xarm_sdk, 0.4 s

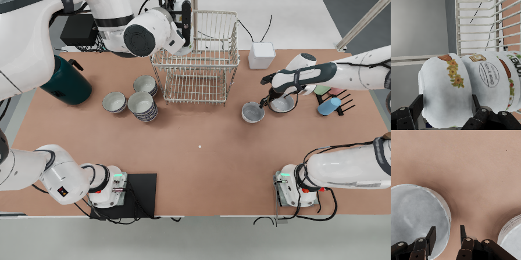R 434 -406 81, -10 17 -98, 50 -84 -19, 39. L 592 107 541, 91 -13 -39, -39 8 -92, 73. Camera -55 18 936, 36 1 -93, -1 -100 -2
right.set_servo_cartesian([434.1, -405.6, 80.8, -168.8, 0.0, 30.5])
right.set_gripper_position(374)
left.set_servo_cartesian([592.5, 106.8, 540.6, -113.1, 1.1, -98.5])
left.set_gripper_position(693)

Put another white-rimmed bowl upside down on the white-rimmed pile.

right.set_servo_cartesian([437.9, -398.5, 62.1, -168.4, 0.0, 31.0])
right.set_gripper_position(382)
left.set_servo_cartesian([583.4, 108.0, 521.7, -113.5, 0.3, -99.5])
left.set_gripper_position(315)
